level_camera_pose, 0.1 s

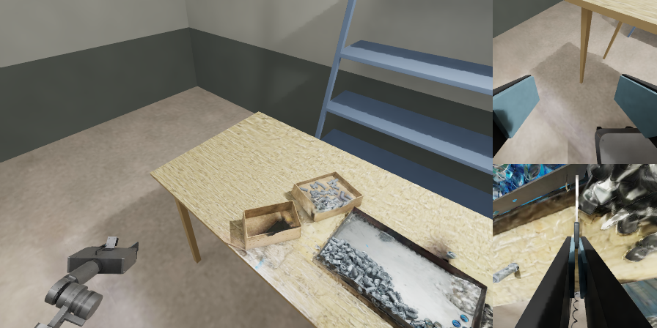R 478 747 49, 8 98 16, 46 10 -88, 3. L -417 745 395, -3 68 73, 100 5 0, 82. Base. Camera 795, 0 67 74, 100 0 0
R619687262508598516546510412003 L396686349497568573600505500082 B500500500

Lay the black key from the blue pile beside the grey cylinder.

R610686265501595531545528415000
